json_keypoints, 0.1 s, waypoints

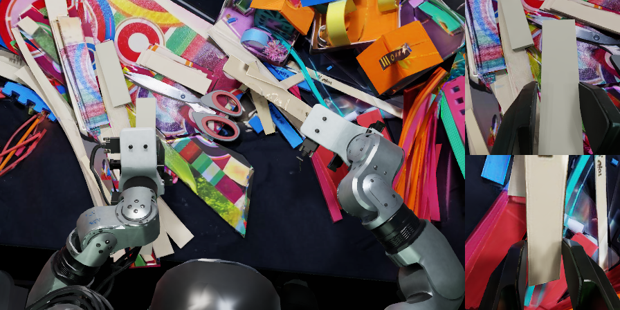R 337 -147 63, 36 13 -93, 86 -43 27, 25. L 287 164 78, 76 16 -63, 14 -99 -7, 32. Camera 114 2 965, 19 2 -98, 13 -99 0
{"right": {"points": [293.8, -163.3, 173.9, 317.0, -137.5, 56.8, 356.0, -156.9, 69.0]}, "left": {"points": [195.5, 144.9, 153.5, 290.9, 138.0, 76.5, 283.5, 189.2, 80.1]}}

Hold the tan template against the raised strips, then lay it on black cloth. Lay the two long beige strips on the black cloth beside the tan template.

{"right": {"points": [252.8, -176.0, 168.3, 275.5, -150.6, 51.6, 309.4, -166.6, 61.1]}, "left": {"points": [189.4, 140.2, 162.1, 281.6, 116.5, 85.7, 284.3, 161.7, 88.4]}}
